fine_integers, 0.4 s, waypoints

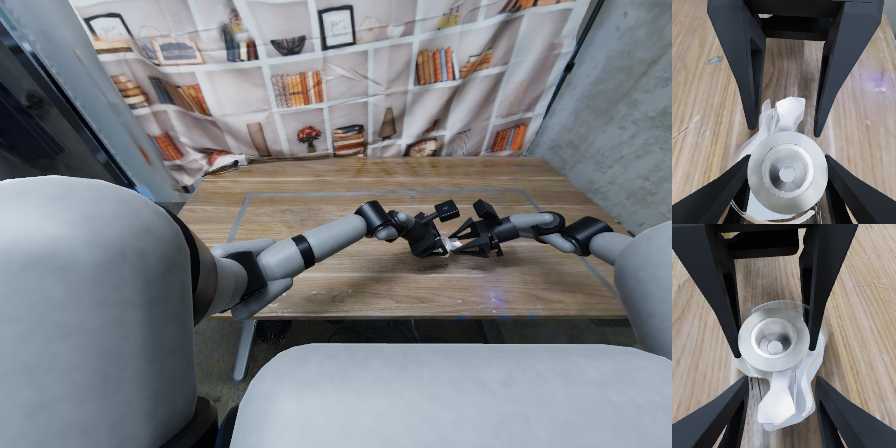R 467 -255 72, 6 82 -57, 100 -8 0, 43. L 464 -214 72, 3 -82 -58, -100 -4 0, 47. Base. Camera 65 58 560, 70 1 -71, 0 -100 0
46651,-25455,7176,-17162,-15923,-8947,4299,46364,-21408,7221,16819,-16161,8690,4697,0,0,0

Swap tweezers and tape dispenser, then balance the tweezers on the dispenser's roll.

46686,-25473,7188,-17162,-15923,-8947,4769,46232,-20873,7233,16819,-16161,8691,264,-3,0,0
